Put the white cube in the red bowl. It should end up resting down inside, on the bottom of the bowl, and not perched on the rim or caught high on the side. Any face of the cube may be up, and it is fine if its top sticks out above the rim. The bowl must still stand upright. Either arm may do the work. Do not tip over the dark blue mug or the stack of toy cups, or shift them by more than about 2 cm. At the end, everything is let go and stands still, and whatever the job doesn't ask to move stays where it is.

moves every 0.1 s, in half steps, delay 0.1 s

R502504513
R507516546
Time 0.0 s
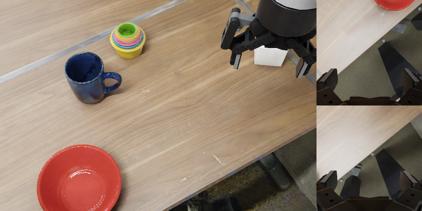C560 R545624337502600499598498481085 L436625272500600497598499480085

R516536597500496500500
R531564653
R549598704499492502500
R571632740499492502500
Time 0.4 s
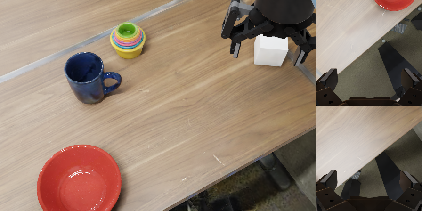C560 R547627347502600500598498482085 L436625272500600497598499480085

R562612693499492502500
R577638700501492503500
R591658696501492503500
R575630654502494501500
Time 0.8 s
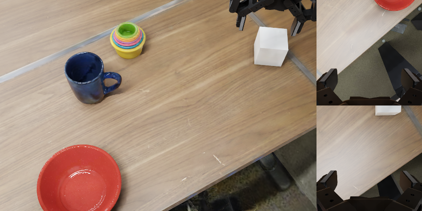C560 R554641373501600500599499486085 L436625272500600497598499480085

R585648653500494500500
R589654639500494500500
R588652624499494502500
R574628597
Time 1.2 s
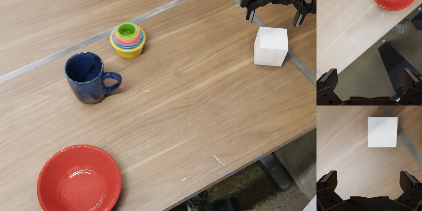C560 R564659392501600500599500488085 L436625272500600497598499480085

R553592563
R532556536
R517532518
R509516508
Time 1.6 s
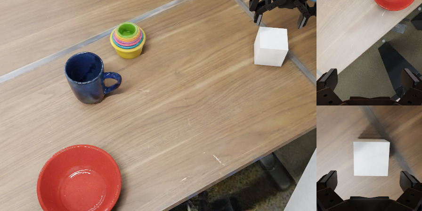C560 R571671401500600500599500490085 L436625272500600497598499480085

R505508503
R502506501
R502504501
hold
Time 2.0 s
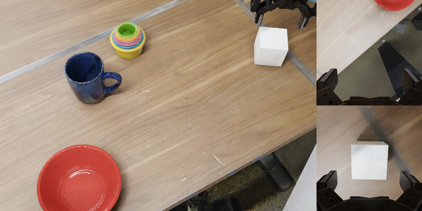C560 R572672402500600500599500490085 L436625272500600497598499480085

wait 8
R499512502
R500522504
R500534507500502500500
R500542507
R499546509
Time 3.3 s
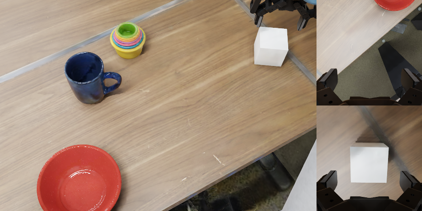C560 R572674403500600500599500490085 L436625272500600497598499480085

R499548509500504500500
R499546509
R500546504
R499548502
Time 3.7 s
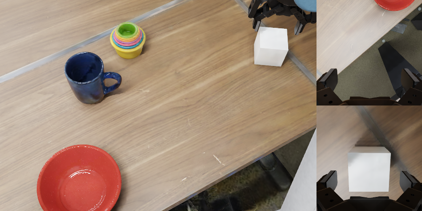C560 R573680404500600500599500489085 L436625272500600497598499480085

R498550499
R498550499
R497552498
R498552496
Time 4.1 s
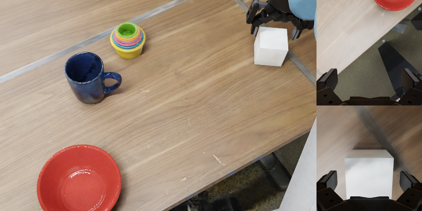C560 R573685405500600500599500488085 L436625272500600497598499480085

R498552496
R498542496
R498530496500500500460
R498518496500500500460
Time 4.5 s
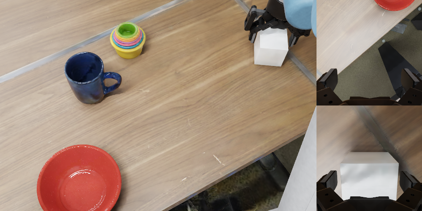C560 R573691405500600500599500488085 L436625272500600497598499480085

R498510496500500500460
R498506496
R498504496500500500460
R498500496500500500460
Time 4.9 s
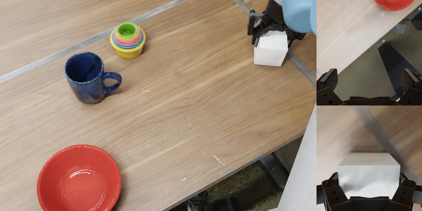C560 R573692405500600500599500488062 L436625272500600497598499480085

R498496496498500499460
R498496496500500500460
R498496496
R498496496
R498496496
R499496497
R498484496
R498472496
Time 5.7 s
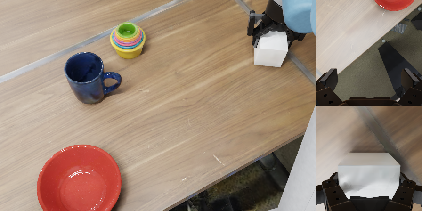C560 R573692404500600500599500488062 L436625272500600497598499480085

R497462493
R497456493
R497450493
R496456495
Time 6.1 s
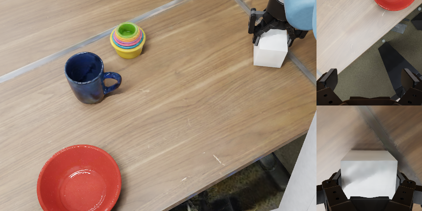C560 R572689403500600500599500488062 L436625272500600497598499480085

R495458490
R492460486
R491460480
R491460476
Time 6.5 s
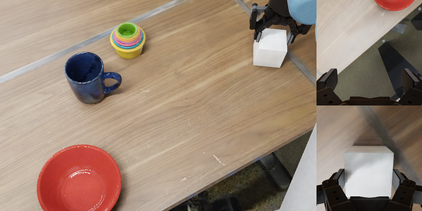C560 R572684402500600500599500488062 L436625272500600497598499480085

R491460473
R491466476
R490472478
R492480479
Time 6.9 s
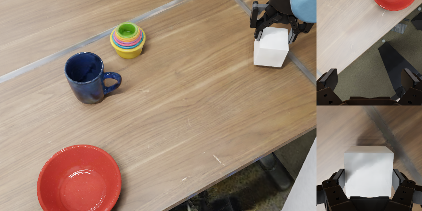C560 R571679399500600500599500488062 L436625272500600497598499480085

R491484480
R493486481
R493488481
R493490484
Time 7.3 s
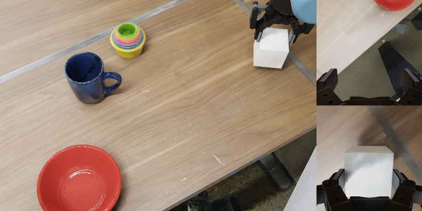C560 R570677397500600500599500488062 L436625272500600497598499480085

R495492485
R494492487
R496492488
R495492490
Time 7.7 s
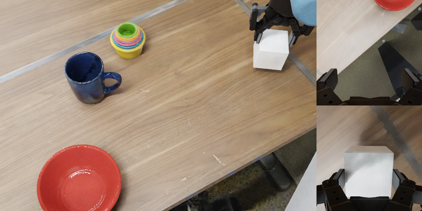C560 R570677395500600500599500488062 L436625272500600497598499480085

R495494490
R495494492
R495494492
R495494492
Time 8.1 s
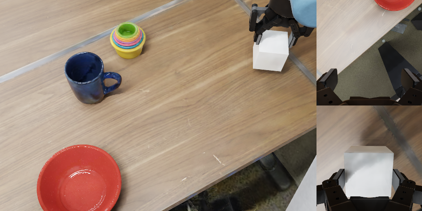C560 R569676394500600500599500488062 L436625272500600497598499480085

R497494493
R497494493
R497496493
R495496492
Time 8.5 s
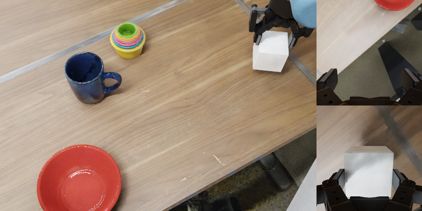C560 R569676393500600500599500488062 L436625272500600497598499480085

R495496492
R495494492
R497494493
R497496493
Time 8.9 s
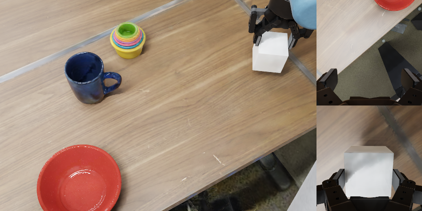C560 R568675392500600500599500488062 L436625272500600497598499480085

R498496496
R499498497
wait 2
R498504499
R500510500
R500516500
R499520502
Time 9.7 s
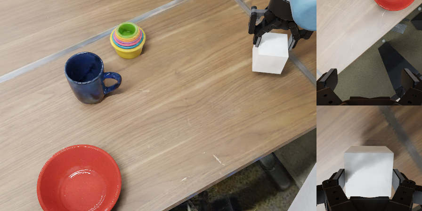C560 R568675391500600500599500488062 L436625272500600497598499480085

R499522502
R499522502
R499522502
R500520500
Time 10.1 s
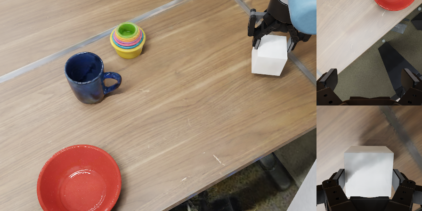C560 R568677391500600500599500488062 L436625272500600497598499480085

R500518500
R500516500
R500516500
R500514500
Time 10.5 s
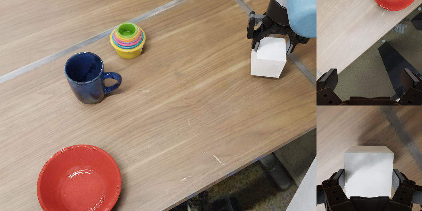C560 R568679391500600500599500488062 L436625272500600497598499480085

R499514502
R499512502
R499512502
R500512500
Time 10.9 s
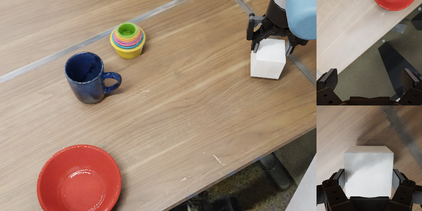C560 R568680391500600500599500488062 L436625272500600497598499480085

R500512500
R500512500
R500512500
R499512502
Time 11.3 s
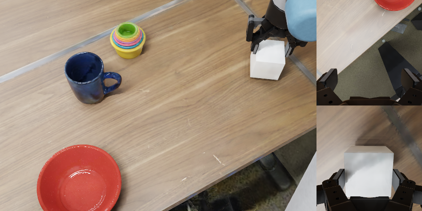C560 R568681391500600500599500488062 L436625272500600497598499480085

R499512502
R499512502
R500510500498500499523
R500508500498500499523
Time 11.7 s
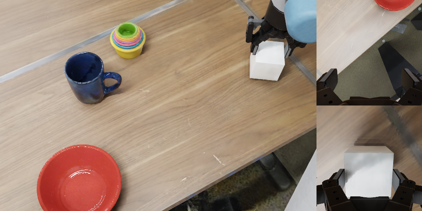C560 R568682391500600500599500488062 L436625272500600497598499480085

R500506500498500499523
R500504500500500500523
R499502502500500500522
R499502502500500500506
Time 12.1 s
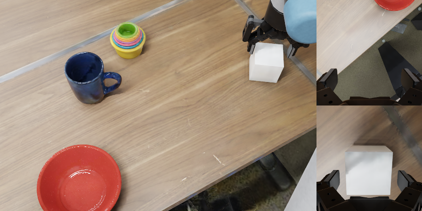C560 R568683391500600500599500488082 L436625272500600497598499480085

hold
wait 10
R500512500
R501524503
R501536503
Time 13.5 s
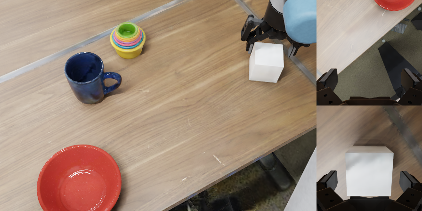C560 R568684392500600500599500488085 L436625272500600497598499480085

R501544503
R499548502
R499546502500502500500
R500536500498502499460
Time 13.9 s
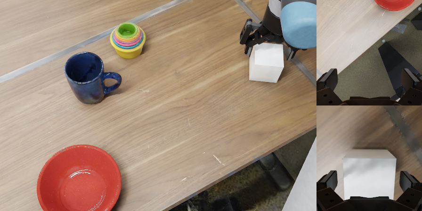C560 R568688392500600500599500488085 L436625272500600497598499480085

R499524497498502499460
R499516497498502499460
R500510496
R500506496499500502460
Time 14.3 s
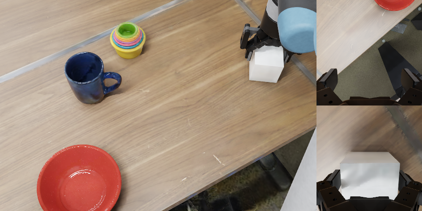C560 R568691393500600500599500487068 L436625272500600497598499480085

R500498493499500502460
R500496493499500502460
R500496493499500502460
R501498494
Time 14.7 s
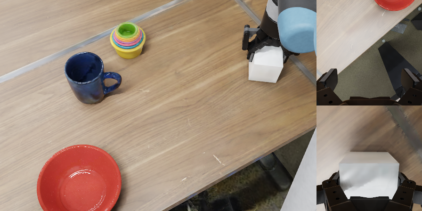C560 R568691393500600500599500487062 L436625272500600497598499480085

R500498496
R502498497
R502498497
R500486496
R500474496
R500462496
R499454497
R499460497
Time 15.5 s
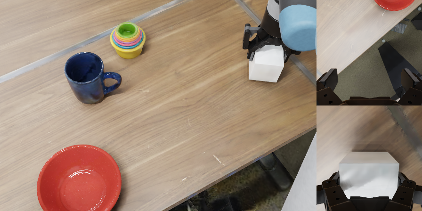C560 R568689392500600500599500487062 L436625272500600497598499480085

R498458496
R494456494
R493454493
R491450492
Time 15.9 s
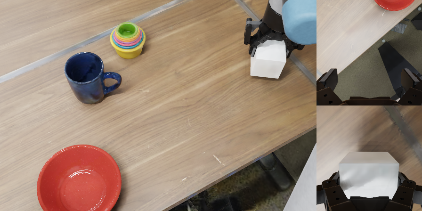C560 R568684391500600500599500487062 L436625272500600497598499480085

R490458494
R487460490
R482462487
R479460485
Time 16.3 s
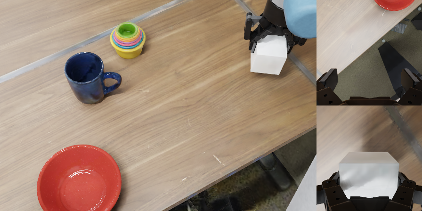C560 R567679391500600500599500487062 L436625272500600497598499480085

R475460483
R479466485
R486476489
R491484492
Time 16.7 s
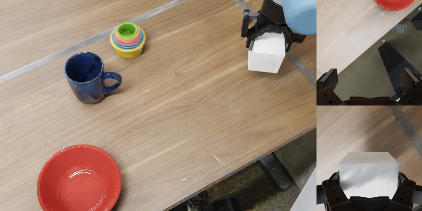C560 R564675389500600500599500487062 L436625272500600497598499480085

R496490495
R497492498
R498494499
R498496499
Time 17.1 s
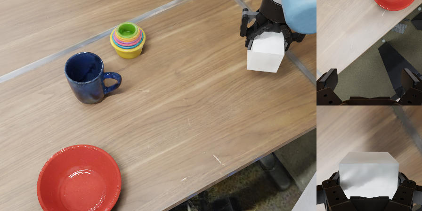C560 R563674388500600500599500487062 L436625272500600497598499480085

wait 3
R488498497
R458498493
R410498482
R354498467
R299496445
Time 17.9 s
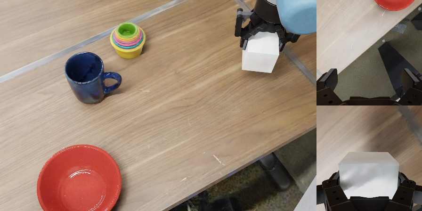C560 R558673387500600500599500487062 L436625272500600497598499480085

R251496416
R295498426
R272498398
R256500367
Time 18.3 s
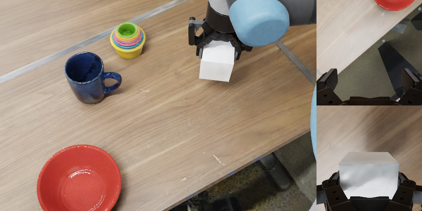C560 R533672380500600500599500487062 L436625272500600497598499480085

R305500385
R286500352
R279500320
R327500349
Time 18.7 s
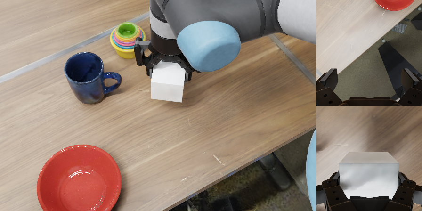C560 R507672365499600500599501487062 L436625272500600497598499480085

R322500320
R329500301
R368502340
R375502325
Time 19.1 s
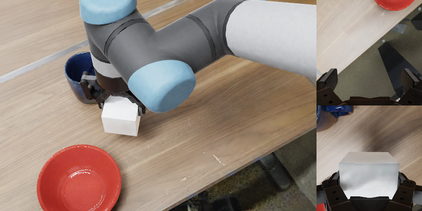C560 R484671344499600500599501487062 L436625272500600497598499480085

R391502330
R406502337
R427502366
R453504408
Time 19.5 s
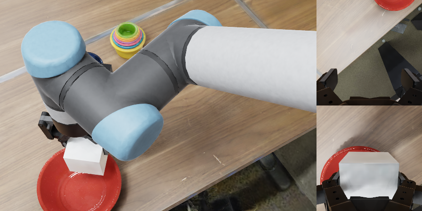C560 R470671324499600500599501487062 L436625272500600497598499480085

R472504446
R487506471
R494506487
R499506494
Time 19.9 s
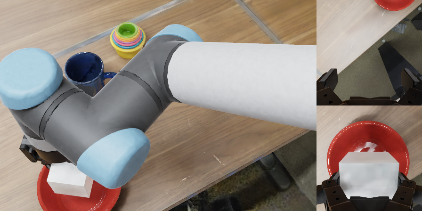C560 R466670315499600500599501487062 L436625272500600497598499480085

R499506497
R500506500
R500506500
R500506500
R500506500
R500504500
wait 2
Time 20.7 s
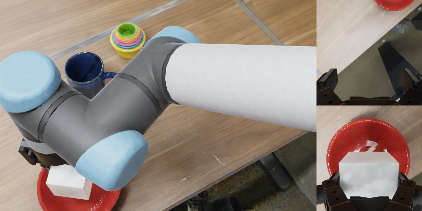C560 R466671315500600500599500487062 L436625272500600497598499480085

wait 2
R501512503
R500524504
R500536504
R501542506
R501544506
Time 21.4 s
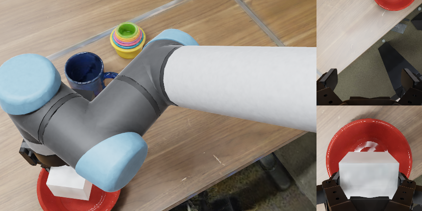C560 R465673315500600500599500487062 L436625272500600497598499480085

R503542507
R503540507
R502536504
R503534502
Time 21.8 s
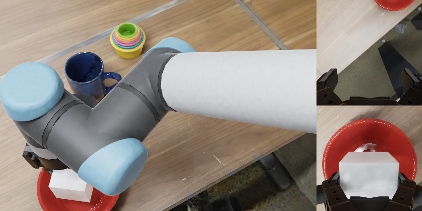C560 R465678316500600500599500487062 L436625272500600497598499480085

R503532502
R503528502
R503526502
R503524502
